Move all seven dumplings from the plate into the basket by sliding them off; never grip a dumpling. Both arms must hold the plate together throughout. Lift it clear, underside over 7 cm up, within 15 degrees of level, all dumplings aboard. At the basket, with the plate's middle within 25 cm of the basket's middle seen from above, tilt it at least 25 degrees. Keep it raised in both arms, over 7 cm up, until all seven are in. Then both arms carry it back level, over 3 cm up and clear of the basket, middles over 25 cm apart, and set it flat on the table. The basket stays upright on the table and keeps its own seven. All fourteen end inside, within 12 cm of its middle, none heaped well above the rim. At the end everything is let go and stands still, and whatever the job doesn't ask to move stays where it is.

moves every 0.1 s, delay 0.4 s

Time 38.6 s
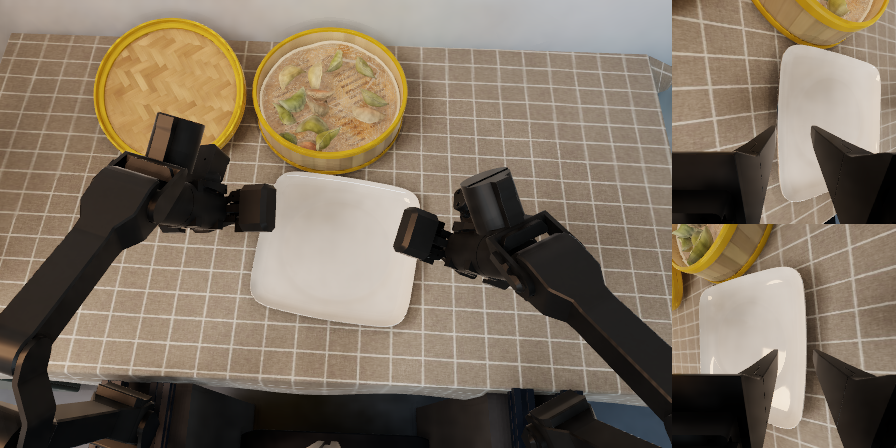C568 R535676314463586536588545482032 L469677324548584525587455482032

L500502499
L499502499
hold
L500502499
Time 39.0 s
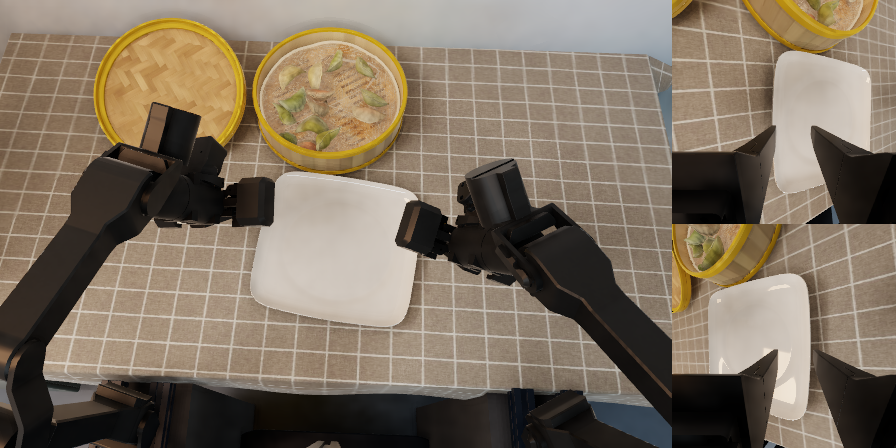C568 R535672314463586536588545482032 L469673324548584525587455482032

hold
hold
hold
hold
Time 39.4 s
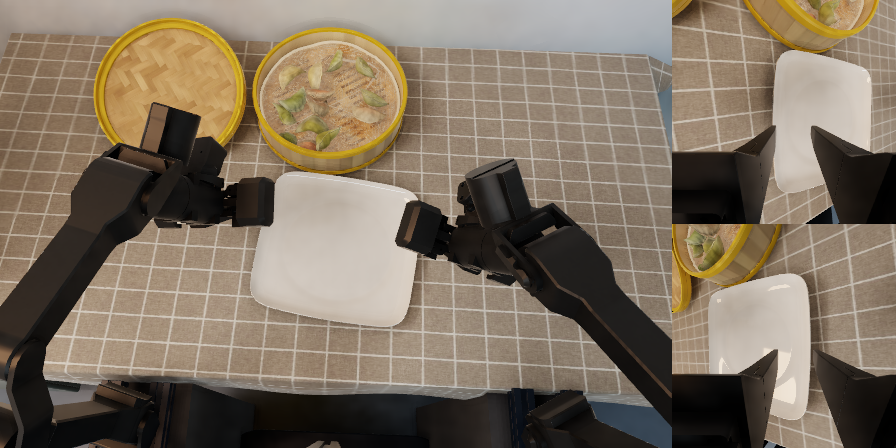C568 R535672314463586536588545482032 L469674324548584525587455482032

hold
hold
hold
hold
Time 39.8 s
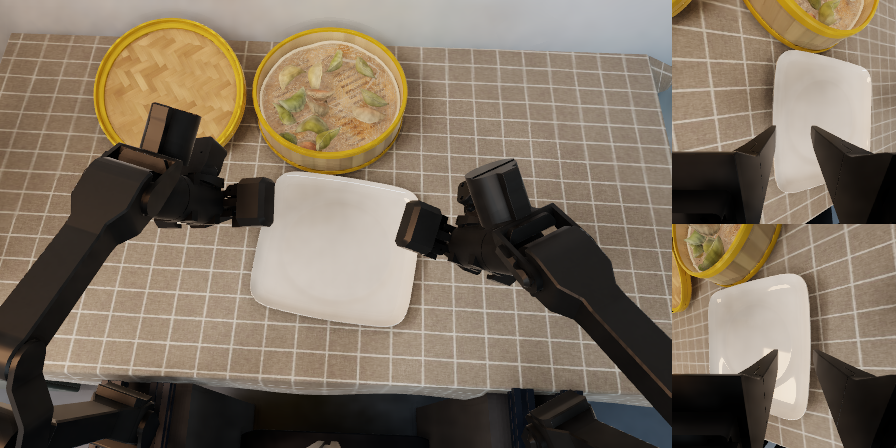C568 R535672314463586536588545482032 L469674324548584525587455482032

hold
hold
hold
hold
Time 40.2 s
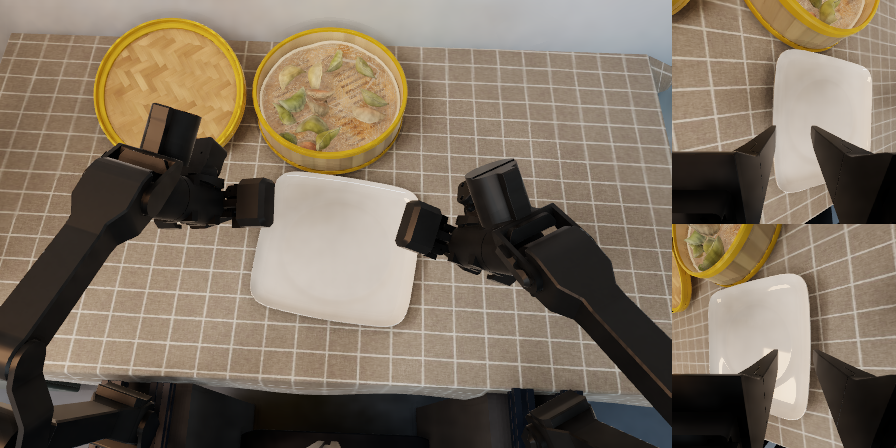C568 R535672314463586536588545482032 L469674324548584525587455482032

done
